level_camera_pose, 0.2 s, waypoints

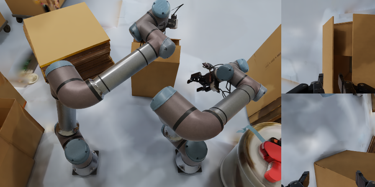R 321 957 715, -62 77 16, -74 -64 19, 87. L 104 730 910, 4 85 52, -8 52 -85, 31. Camera 1211, 1 82 57, 100 -1 0
R580739429438577516426436519087 L526682477504585552492552415031

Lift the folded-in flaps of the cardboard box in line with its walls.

R580739429438577516426436519088 L526687480504586551492551415031
